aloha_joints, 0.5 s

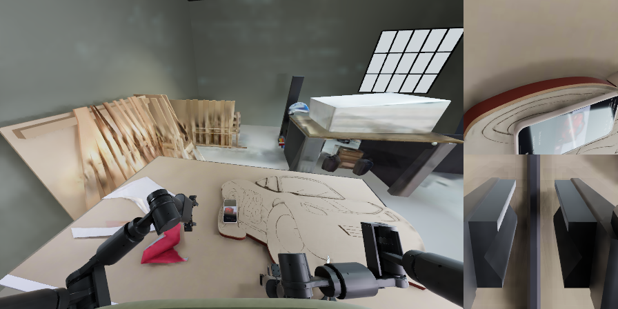R joints -45 86 4 -108 18 106 95, 376 -154 22, 46 -4 -89, -8 -100 0, 19. L joints -117 -93 144 -105 1 102 -144, 592 180 136, 50 -10 -86, 87 0 50, 75. Torso joints 382. Base. Camera 112 -1 751, 87 0 -50, 0 -100 0
[-2.048, -1.626, 2.517, -1.840, 0.011, 1.775, -2.507, 0.97, -0.791, 1.500, 0.068, -1.878, 0.317, 1.852, 1.655, 0.24, 0.382, 0.000, 0.000, 0.000]

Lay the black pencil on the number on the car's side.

[-2.048, -1.627, 2.517, -1.840, 0.011, 1.775, -2.507, 1.00, -0.791, 1.500, 0.062, -1.865, 0.310, 1.837, 1.658, 0.26, 0.382, 0.000, 0.000, 0.000]
